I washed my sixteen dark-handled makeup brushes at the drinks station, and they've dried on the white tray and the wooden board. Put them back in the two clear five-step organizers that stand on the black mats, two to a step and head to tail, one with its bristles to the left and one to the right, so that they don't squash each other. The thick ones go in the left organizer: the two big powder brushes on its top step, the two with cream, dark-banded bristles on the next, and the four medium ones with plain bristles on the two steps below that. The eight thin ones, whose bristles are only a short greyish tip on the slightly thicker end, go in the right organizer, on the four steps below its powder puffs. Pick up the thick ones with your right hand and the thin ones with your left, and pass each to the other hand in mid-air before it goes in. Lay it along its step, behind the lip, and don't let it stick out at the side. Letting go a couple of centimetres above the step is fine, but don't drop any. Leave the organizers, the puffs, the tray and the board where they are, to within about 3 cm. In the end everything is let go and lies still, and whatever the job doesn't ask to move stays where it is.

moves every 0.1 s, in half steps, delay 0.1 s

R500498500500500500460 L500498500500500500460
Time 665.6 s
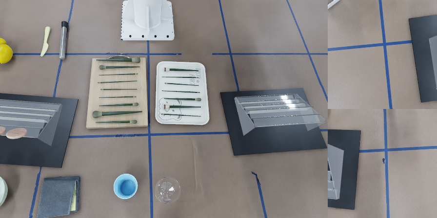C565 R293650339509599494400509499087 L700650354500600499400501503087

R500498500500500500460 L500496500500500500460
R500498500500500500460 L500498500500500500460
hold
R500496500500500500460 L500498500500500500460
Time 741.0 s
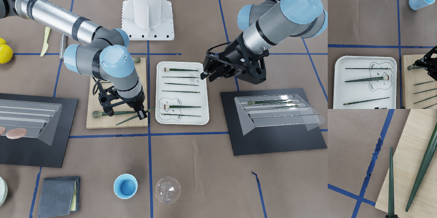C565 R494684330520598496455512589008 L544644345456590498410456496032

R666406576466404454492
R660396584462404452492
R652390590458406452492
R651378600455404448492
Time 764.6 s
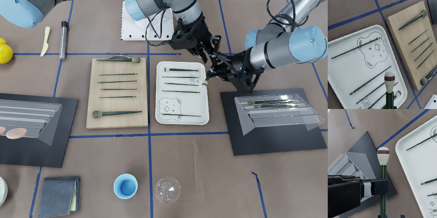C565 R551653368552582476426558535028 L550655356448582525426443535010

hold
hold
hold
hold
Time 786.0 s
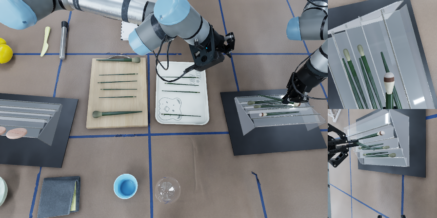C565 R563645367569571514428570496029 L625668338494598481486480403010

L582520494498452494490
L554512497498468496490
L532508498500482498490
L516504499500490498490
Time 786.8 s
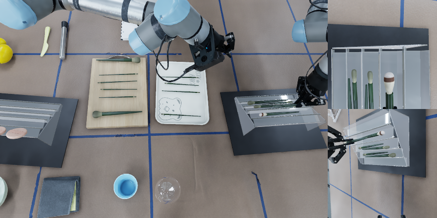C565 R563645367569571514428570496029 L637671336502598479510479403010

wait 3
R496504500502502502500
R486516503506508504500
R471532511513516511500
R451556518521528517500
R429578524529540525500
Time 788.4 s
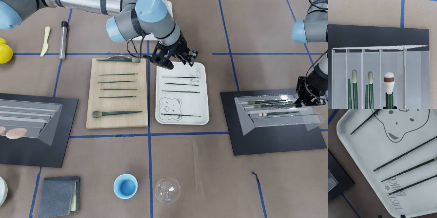C565 R533672379547588508426534558029 L637672336502598479510479403010

R274598573527594555500
R272584571521592553500
R274570567515588551500
R283554561510584549500
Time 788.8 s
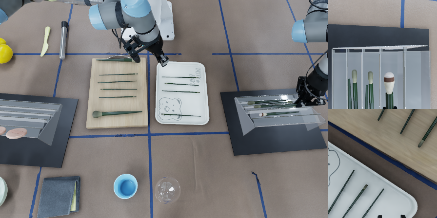C565 R506684387528596505450510586029 L637672336502598479510479403010

R297540556506576544500
R315528549502568540500
R340520540500556534500
R370512532499546528500
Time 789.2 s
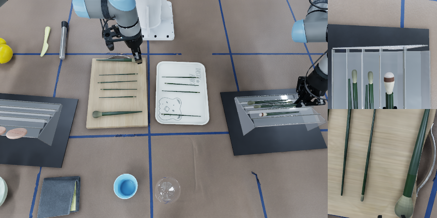C565 R482689394510599502480501598029 L637672336502598479510479403010

R405508523499532520500
R437504515497520512500
R464504508500512508500
R480502505500506504500
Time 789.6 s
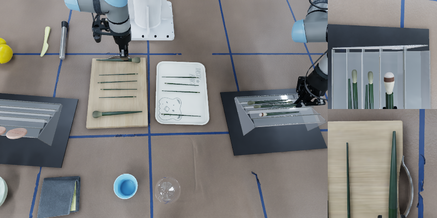C565 R470690398501600500495500600029 L637672336502598479510479403010

R488502501
R494502502
R494502500
R496502500
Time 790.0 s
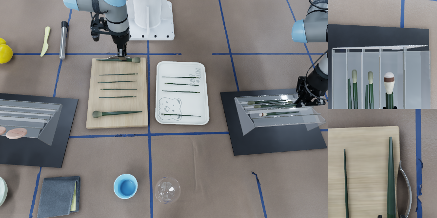C565 R468690398500600500497500600029 L637672336502598479510479403010

hold
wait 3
R500510500 L498510498
R500520500 L496520496
R502520500 L496520496
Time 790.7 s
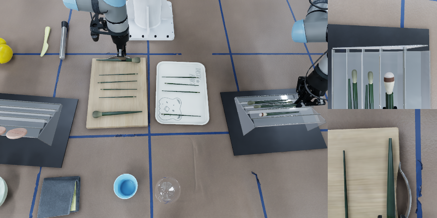C565 R467691398500600500497500600029 L637672336502598479510479403010

R502526502 L496526496
R502528502500498500500 L496528496
R500524502 L496524496
R500522502 L496522496
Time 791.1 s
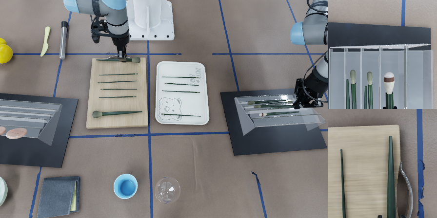C565 R468694398500600500497500600029 L637675336502598479511479403010

R500518502 L496520498
R500512502 L498514498
R500508500 L498510500
R500504500 L500506500500500500514
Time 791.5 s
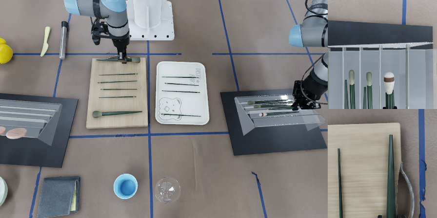C565 R467696398500600500496500600029 L637677335502598479511479403010

hold
R500502500498498500471
R500502500498498500471
R500502500500498500471 L498494500
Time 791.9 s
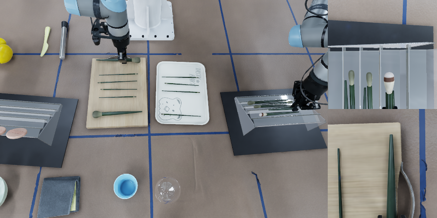C565 R467696398500600500496500600029 L637677335502598479511479403017

L498488502500500500490
R500500500500500500480 L498482502500500500490
R500500500500500500486 L498480502500500500490
R500490500500500500486 L500474502
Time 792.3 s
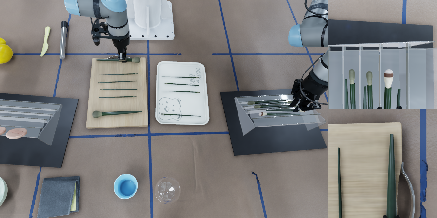C565 R467696398500600500495500600014 L636676335502598479510479403022

R500480500500500500486 L502470502500500500495
R500472500 L502464504
R500464500 L502460504
R500466500 L502464504500500500518
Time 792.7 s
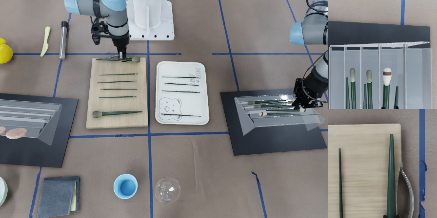C565 R467695398500600500495500600014 L636673336502598479510479403014

R502470498 L502470504500500500518
R502478498 L502480502500500500518
R502486498 L502488502500500500518
R502490498 L502492500500500500511
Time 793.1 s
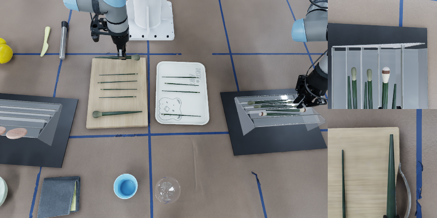C565 R467692399500600500495500600014 L636670336502598479510479403027

R502492498 L502494500
R502494498 L502496500
R502496498
hold
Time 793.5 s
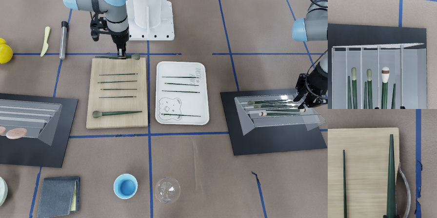C565 R467691398500600500495500600014 L636669336502598479510479403032

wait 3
L494500500500502500500
L478498501500512500500
L450496504502524502500
L416494506504540504500
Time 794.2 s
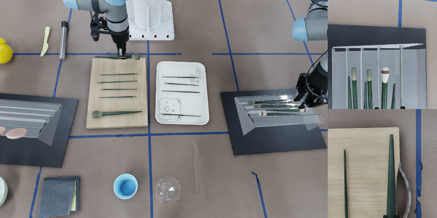C565 R468690398500600500495500600014 L636669336502598479509479403032

L381490510504556504500
L349486517504572506500
L321480525504588508500
L298476534503600510500
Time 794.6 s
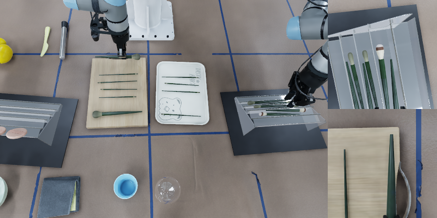C565 R468690398500600500495500600014 L623668337496598481489481403032

L281470545501610512500
L269464557499618514500
L264456568495622516500
L262450580493624518500
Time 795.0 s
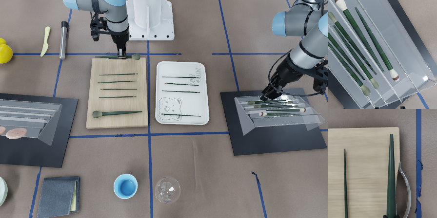C565 R468691398500600500495500600014 L598664342484598486449480417032

L267446591489624519500
L275442597487622521500
L289440602487618523500
L305438602485612523500
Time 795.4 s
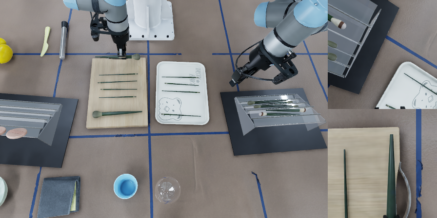C565 R468691398500600500495500600014 L570658352472596494416472454032

L325438601485604523500
L347442595485592523500
L372448584487578521500
L398458571489564517500
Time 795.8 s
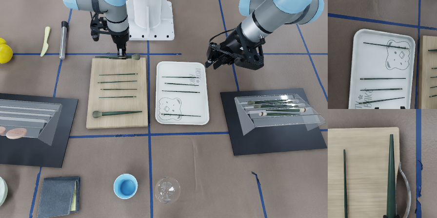C565 R468691398500600500495500600014 L549651363462592503408462495032

L427468552491546514500
L454480536494530508500
L473488521496518506500
L485494511498508502500
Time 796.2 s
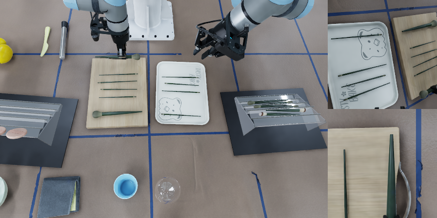C565 R468691398500600500495500600014 L539646370458590508411457517032

L492498508
L494500504
L496500504
L496500502
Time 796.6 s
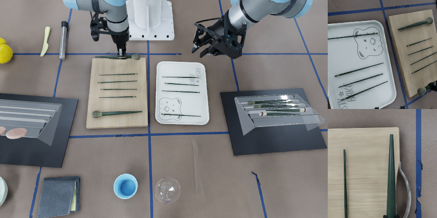C565 R468691398500600500495500600014 L538646371457590509412456519032

hold
R504498498500498498490
R520496495498492494490
R545490490497480488490
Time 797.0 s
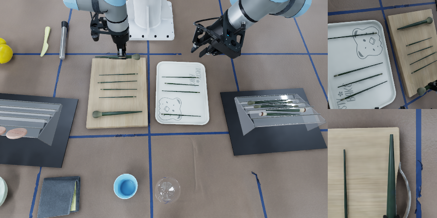C565 R468691398500600500495500600014 L537646371457590509412456519032

R573482484495468482490
R603472475489454475490
R630460468486442467490
R652448464480430463490
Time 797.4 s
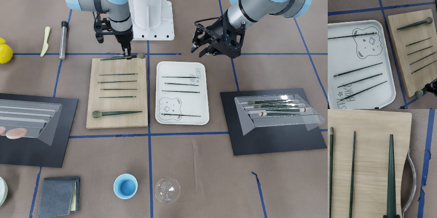C565 R475689397507600498483503599014 L537646371457590509412456519032

R668434460474422459490
R680420459468416456490
R686408459462412454490
R688398459456410454490
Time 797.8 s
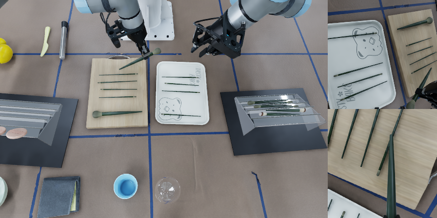C565 R495682393525597494455517588014 L537646371457590509412456519032

R684388461450412453490
R676382463448416455490
R664380464446422457490
R650382467446430461490
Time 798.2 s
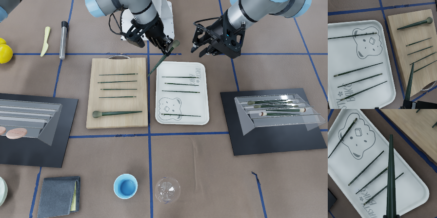C565 R517669388546588490433542561014 L537646371457590509412456519032

R632388473448438465490
R609400475453448472490
R587416480459460476490
R563436485471472483490
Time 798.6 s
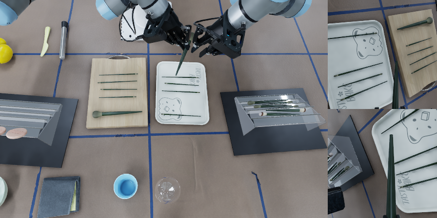C565 R533656385562577487428563530014 L538646371457590509412456519032

R541458490481482489490
R524474493488490493490
R512486495494494496490
R506492496
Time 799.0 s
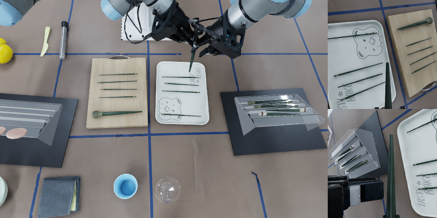C565 R539650384567573486429569517014 L538646371457590509412456519032

R504496496
R502498496
R502498496
hold
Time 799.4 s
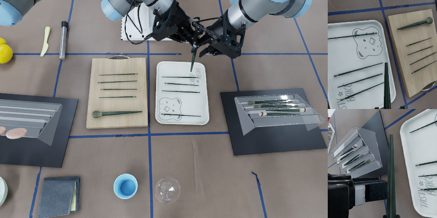C565 R539649384568572486430570515014 L538646371457590509412456519032

hold
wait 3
L498508502
L496516504
L494520506
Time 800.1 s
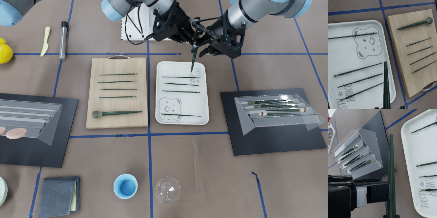C565 R540649383568572486430570515014 L537646371457590509412456519032

L492524508
L492524510
L492520508
L494516506
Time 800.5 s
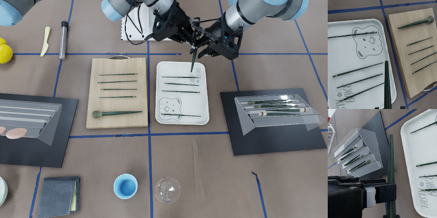C565 R540649383568572486430570515014 L537648372457590509412456519032

L496514506
L496510504500500500468
L498506502500500500468
L498504502500500500468
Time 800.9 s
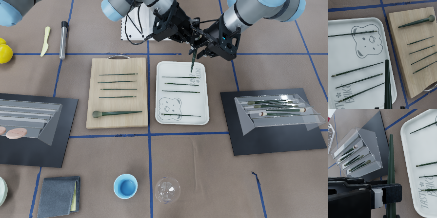C565 R540649383568572486430570516014 L536650372457590509412456519032

hold
R500500502500500500522 L500502500502500500476
R500500502500500500522 L500500502502500500489
R500500502500500500522 L500500502502500500489
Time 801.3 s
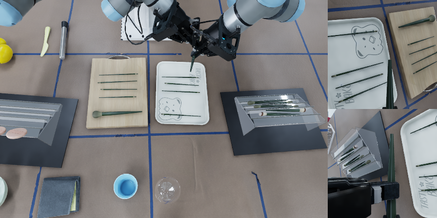C565 R540649384568572486430570516014 L536650372457590509412456519011

R500500502500500500522 L500500500500500500489
R494492502500500500519 L502492498
R486486501 L504486498
R478480503 L508476496
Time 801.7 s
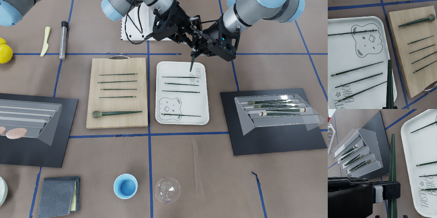C565 R539649384568572486430570515036 L536651373457590509412456519011

R472474505 L512468497
R474476503 L512470497
R480482501 L510478498
R486490499 L506486498
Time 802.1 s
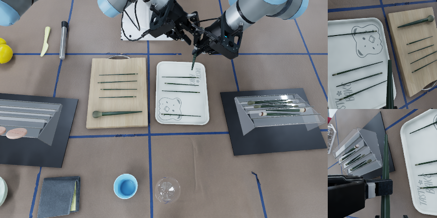C565 R537646385568572486430570515036 L537648372457590509412456519011

R492496498 L504492498
R494498496 L502494498
R496500496 L502496498
hold
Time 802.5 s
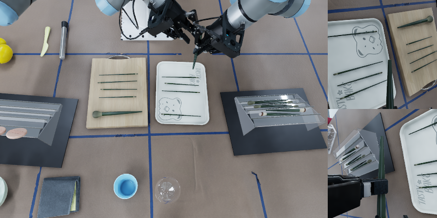C565 R536645385568572486430570515036 L537646372457590509412456519011

hold
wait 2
L502502498498502500490
L510508491494504500490
L523516477488510497490
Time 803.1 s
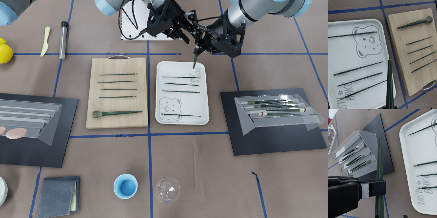C565 R535645384568572486430570516036 L538646372457590509412456519011

L538526462480516495490
L555538445470522493490
L574548430462530490490
L590554416455536486490
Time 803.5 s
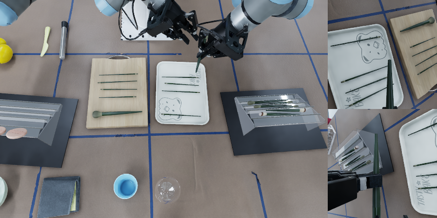C565 R535645384568572486430570516036 L542649368459591505413460528011

L609558405449542481490
L625560396445546477490
L640562391443550471490
L654560390442554467490
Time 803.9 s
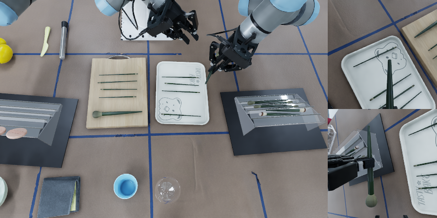C565 R535645384568572486430570516036 L554655357465593492417474549011

L666556388442558461490
L676552391442560457490
L681544395444560451490
L685538401447560447490
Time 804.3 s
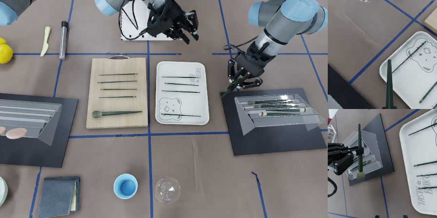C565 R535645384568572486430570516036 L573662344476594475429500571011

L687530409451558445490
L684524417455554444490
L680518427459552444490
L671512436463546444490
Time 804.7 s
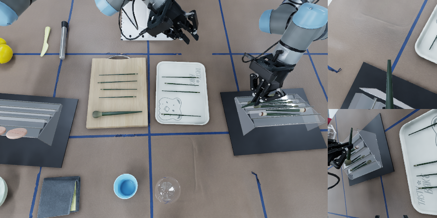C565 R535645384568572486430570516036 L595666332488591460452530582011

L659506448469542446490
L640502457474536451490
L620500466480532457490
L597498475484524465490
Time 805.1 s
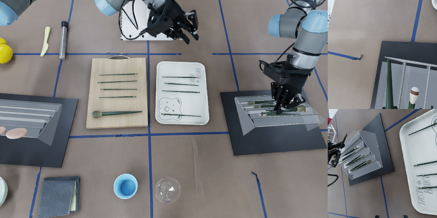C565 R535645384568572486430570516036 L615667326500586448476550583011

L571498482489518475490
L547500488493512484490
L526500493496506492490
L514500497
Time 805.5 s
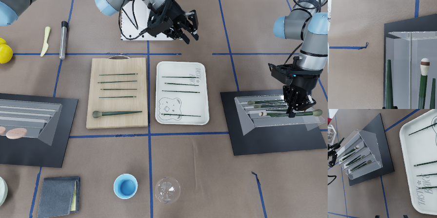C565 R535645384568572486430570516036 L624667323505582444490557582011

L506500498
hold
hold
hold
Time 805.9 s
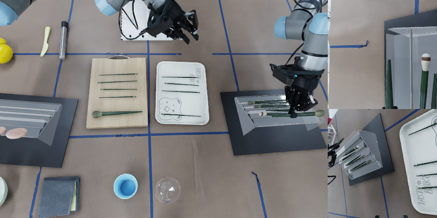C565 R535645384568572486430570516036 L625667323506582443491557582011

hold
R496510492502504504500
R481536471509512510500
R457572440521528521500
R425614400534546534500
R387648364546566544500
R348670334555586553500
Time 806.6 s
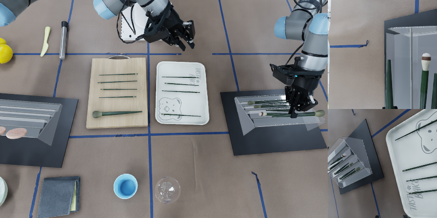C565 R531653379561578485427562528036 L626667323506582443491557582011

R371634365544572544500
R343636354546586546500
R319630349548596548500
R352600380536580538500
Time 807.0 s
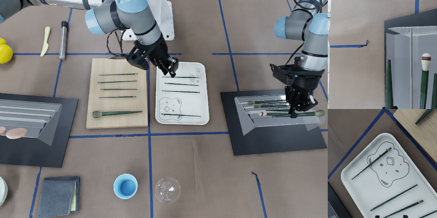C565 R514671361539591486431538562036 L626667323506582443491557582011

R328596373538590542500
R320586379536596542500
R312576382534600542500
R323564395530594538500
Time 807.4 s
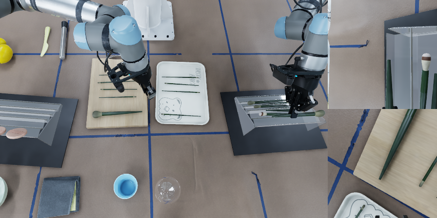C565 R494684346517598492455515588036 L626667323506582443491557582011

R358544421523576529500
R405526447515552521500
R443514469507532512500
R471506483504516506500
